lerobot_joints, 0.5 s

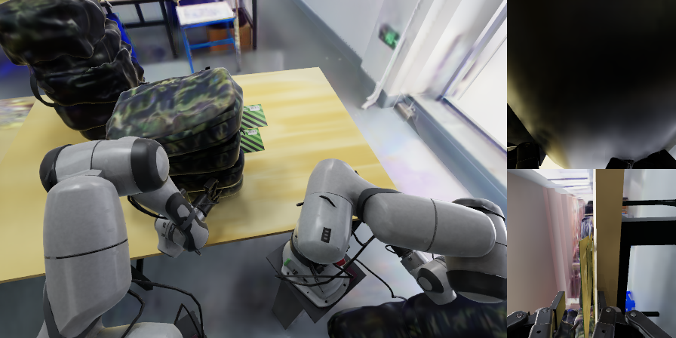R joints -143 81 12 -91 49 94 -76, -39 -679 18, 98 -20 0, 1 2 -100, 40. L joints -27 53 -3 -129 -146 90 92, 439 -193 147, 44 -90 0, 0 0 100, 67. Camera -136 54 1000, 50 -36 -79, -58 -81 0
{"right_j1.pos": -143.0, "right_j2.pos": 81.4, "right_j3.pos": 12.2, "right_j4.pos": -91.0, "right_j5.pos": 49.1, "right_j6.pos": 93.7, "right_j7.pos": -76.1, "right_grip.pos": 45, "left_j1.pos": -27.4, "left_j2.pos": 52.5, "left_j3.pos": -3.2, "left_j4.pos": -128.8, "left_j5.pos": -145.6, "left_j6.pos": 90.2, "left_j7.pos": 92.1, "left_grip.pos": 76}

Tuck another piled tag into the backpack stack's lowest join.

{"right_j1.pos": -142.9, "right_j2.pos": 81.8, "right_j3.pos": 12.0, "right_j4.pos": -91.0, "right_j5.pos": 49.6, "right_j6.pos": 94.0, "right_j7.pos": -77.6, "right_grip.pos": 45, "left_j1.pos": -26.4, "left_j2.pos": 52.6, "left_j3.pos": -3.9, "left_j4.pos": -128.5, "left_j5.pos": -145.4, "left_j6.pos": 91.3, "left_j7.pos": 92.1, "left_grip.pos": 75}
